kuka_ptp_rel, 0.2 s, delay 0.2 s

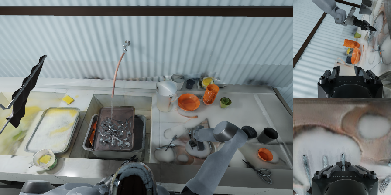R joints -131 -54 35 91 -33 19 -6, 455 -410 27, 13 0 -99, 6 100 1, 8. L joints 42 -17 71 -127 33 21 -47, 303 47 211, 71 -71 0, -18 -19 -97, 41. Camera -76 -44 1296, 65 1 -76, -1 -100 -2

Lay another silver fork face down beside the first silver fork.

R: PTP_REL {A1 0.02, A2 -0.01, A3 0.09, A4 0.04, A5 0.03, A6 0.04, A7 -0.12}
R: GRIP(0.0)
L: PTP_REL {A1 -0.09, A2 0.02, A3 0.10, A4 0.03, A5 -0.05, A6 -0.09, A7 -0.06}
L: GRIP(42.3)
